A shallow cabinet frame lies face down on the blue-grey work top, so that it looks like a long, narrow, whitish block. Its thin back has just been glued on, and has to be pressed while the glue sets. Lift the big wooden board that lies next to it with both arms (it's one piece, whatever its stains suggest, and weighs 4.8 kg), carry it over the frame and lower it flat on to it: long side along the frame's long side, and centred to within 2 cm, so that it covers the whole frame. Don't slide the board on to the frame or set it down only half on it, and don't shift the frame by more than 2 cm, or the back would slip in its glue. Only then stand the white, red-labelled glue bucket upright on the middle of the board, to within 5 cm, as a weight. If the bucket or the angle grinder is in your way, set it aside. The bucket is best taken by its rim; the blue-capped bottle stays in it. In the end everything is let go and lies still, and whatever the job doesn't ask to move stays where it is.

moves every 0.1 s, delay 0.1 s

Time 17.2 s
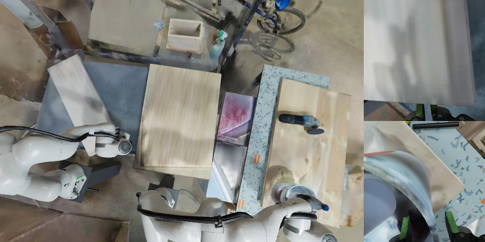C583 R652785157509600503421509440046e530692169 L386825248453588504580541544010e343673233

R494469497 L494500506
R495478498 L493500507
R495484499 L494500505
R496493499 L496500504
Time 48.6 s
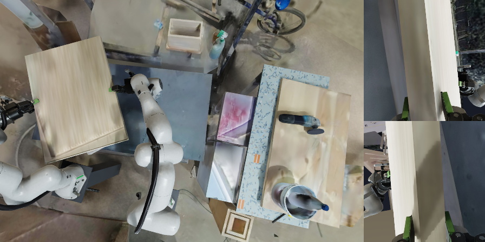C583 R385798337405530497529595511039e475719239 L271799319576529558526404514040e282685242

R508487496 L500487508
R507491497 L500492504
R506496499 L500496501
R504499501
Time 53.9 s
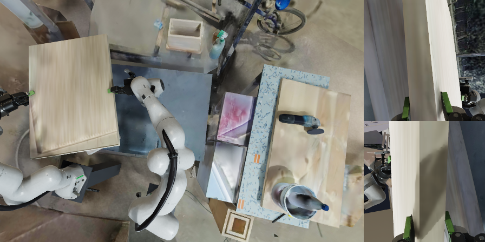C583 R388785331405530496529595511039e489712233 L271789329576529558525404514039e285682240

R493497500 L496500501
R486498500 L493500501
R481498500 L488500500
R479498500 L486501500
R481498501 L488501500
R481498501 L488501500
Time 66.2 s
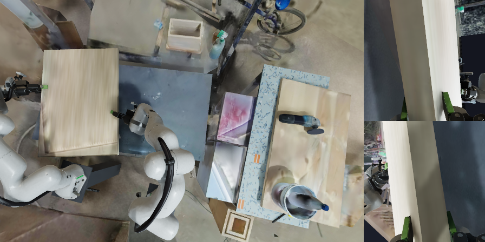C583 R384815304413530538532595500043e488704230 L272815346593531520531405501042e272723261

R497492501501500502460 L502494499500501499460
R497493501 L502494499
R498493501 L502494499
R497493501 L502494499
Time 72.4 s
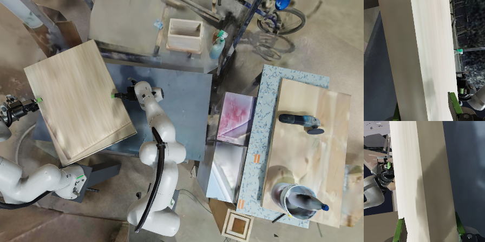C583 R384813330403526499526596513058e479725240 L266813323578528556527404511057e274697248

R513510503 L490509494
R510511501 L494510496
R507512500 L497511497
R507512499 L497511498
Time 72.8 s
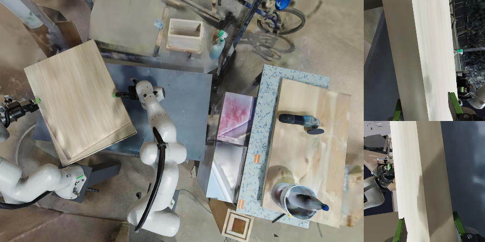C583 R386812331403526500526596513058e480725239 L264812322578528556527404511057e273697247

R507512499 L497511498
R505512498 L497511498
R501509498 L499507498
R500505500 L499503499
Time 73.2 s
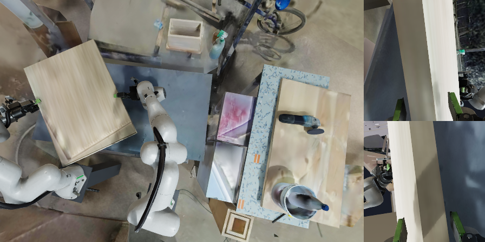C583 R388814331404527500527595513058e480725239 L263815322577530556527405513057e273698248

R500503500
R501502500
hold
hold
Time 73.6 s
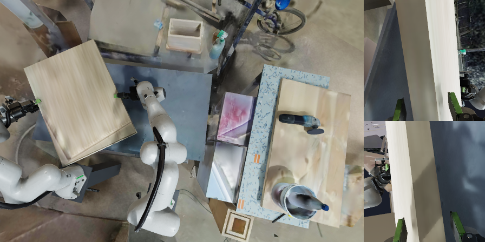C583 R388815331404528500528595513058e480725239 L263815322577530556528405513057e273698248

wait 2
R505500503 L495500497
R511499505 L489499495
R521498510 L479498491
R527498512 L473498488
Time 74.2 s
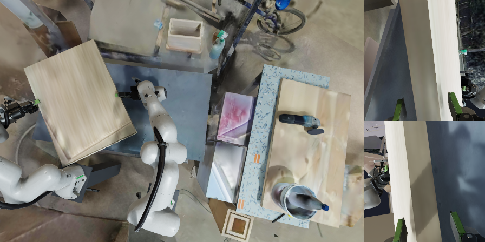C583 R391815333404528501528595513058e481725239 L260815320577531556528405514057e272698247

R533489513499502500500 L472493487
R534481511499504500500 L474486488
R543471508500506500500 L480478491500501499511
R551468505500507500500 L483473493500501499511
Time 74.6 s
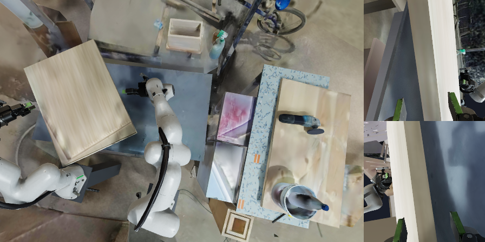C583 R405810338404529504529595512058e486723238 L249811315577530556528405513058e268699244

R558470501501508498500 L488470494500500500517
R559470498502508497500 L490469495500500500509
R557472495503509496500 L495472496500500499516
R558473493504509496500 L496476497500500499508
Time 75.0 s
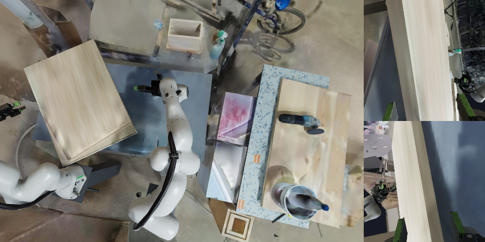C583 R429798340407532516534594511058e495710230 L244799313577530556528405513077e269694240

R559475490504509495500 L497483498500500500510
R559474489503508494500 L499486499
R558476486503508493500 L500494499
R558476485504508493500
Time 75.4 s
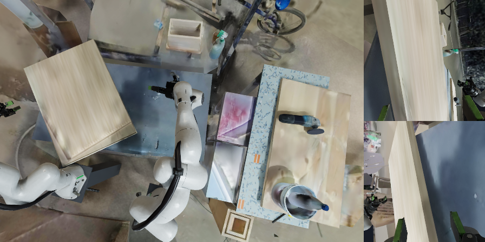C583 R454787337412538529543590511058e500696219 L243792312577530556528405513087e271691238

R558478482504509492500
R558478482503509492500
R557478480503509491500
R557479479503508491500
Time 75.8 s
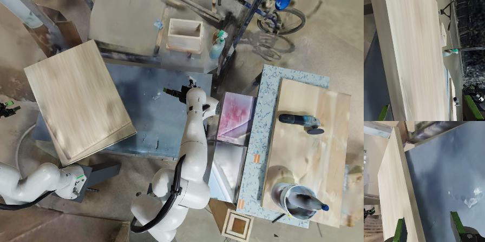C583 R479778331422546542555583510058e500684207 L243792312577530556528405513087e271691238

R557480475502508491500
R556481475501508491500
R556481473501508490500
R556482472501508490500
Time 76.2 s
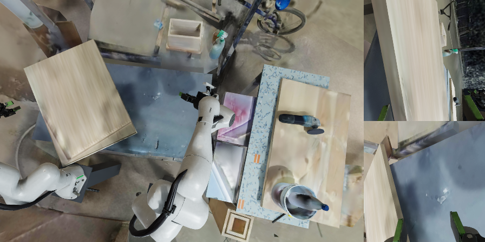C583 R504769322435555553567575505058e497676196 L243792312577530556528405513087e271691238

R555483469500508490500
R555484469500508490500
R553484468499508490500
R553485467499507490500
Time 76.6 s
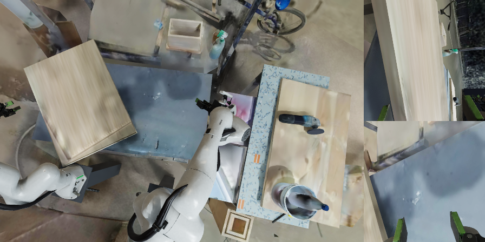C583 R528762311451563560577564497058e493670187 L243792312577530556528405513087e271691238

R553486464498507490500
R553486464497508490500
R551487462496508490500
R550487462496508490500
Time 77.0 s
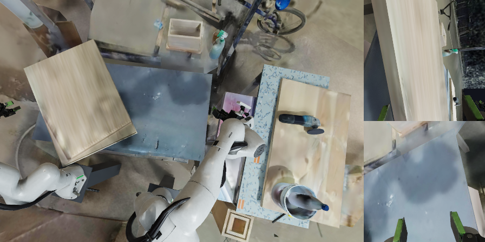C583 R552756297468571563585551486058e490667181 L243792312577530556528405513087e271691238

R550489459496507491500
R550490458495507491500
R548490458495507491500
R548489458494507491500
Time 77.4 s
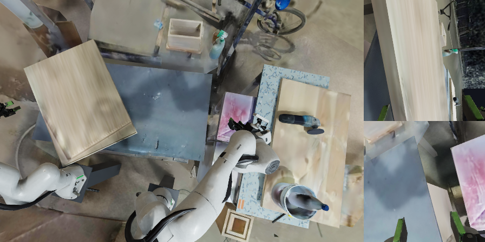C583 R573751280485578561589537474058e488666176 L243792312577530556528405513087e271691238

R546491456494507492500
R547492455493507493500
R545493454493507493500
R545494453493507493500
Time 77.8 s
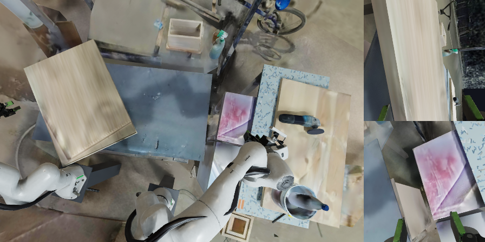C583 R594747262501584554590523462058e489665173 L243792312577530556528405513087e271691238

R545496452493507494500
R544497451492507495500
R543497450492506495500
R541498450492506496500
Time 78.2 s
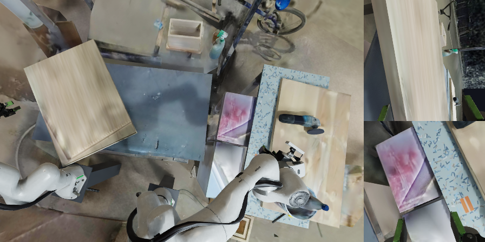C583 R613745241515589544587510452058e493666172 L243792312577530556528405513087e271691238

R540500448492506496500
R540502447491506497500
R538503446492506498500
R537505445492506498500
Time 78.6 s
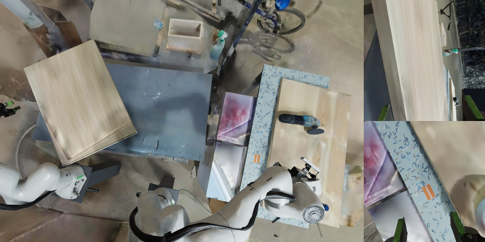C583 R630745220523592532583498444058e499669171 L243792312577530556528405513087e271691238

R535508445493506498500
R533510445493506499500
R529514449495506499500
R526517453496506500500
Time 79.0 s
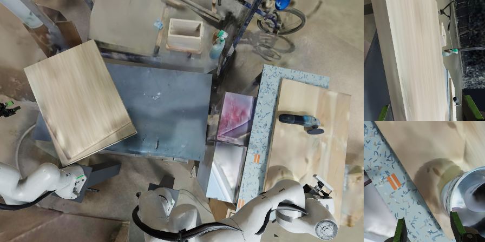C583 R644749197528594520577490437058e507673170 L243792312577530556528405513087e271691238

R518520466498504500500
R514521474499503500500
R506519487
R502515493
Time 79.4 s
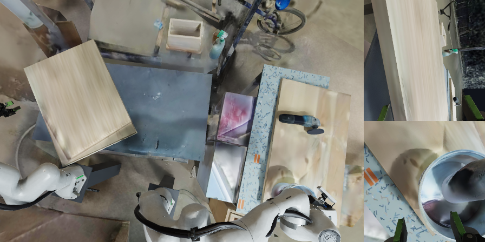C583 R651757183529594515573488433058e514677169 L243792312577530556528405513087e271691238

R500507499
hold
hold
hold
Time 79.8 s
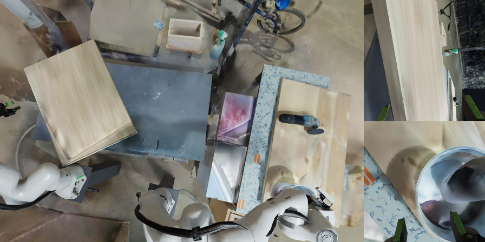C583 R652760182530594515573488433058e515677169 L243792312577530556528405513087e271691238

hold
hold
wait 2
R500506502500501500486
R501512504500501500486
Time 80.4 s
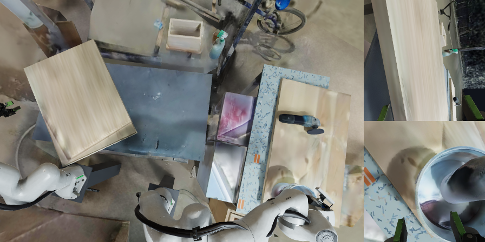C583 R652760182529594515573488433056e515678169 L243792312577530556528405513087e271691238

R503524505500501500490
R505532505
R506539504
R507541505
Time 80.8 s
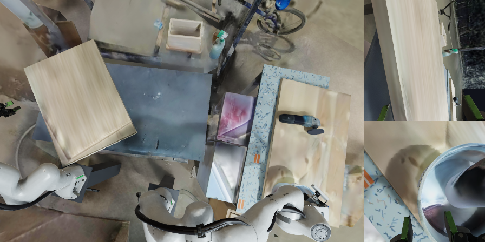C583 R653771184529595515573489432044e518680170 L243792312577530556528405513087e271691238

R507538504
R506535503
R505524502500500499486
R504516502500500499486
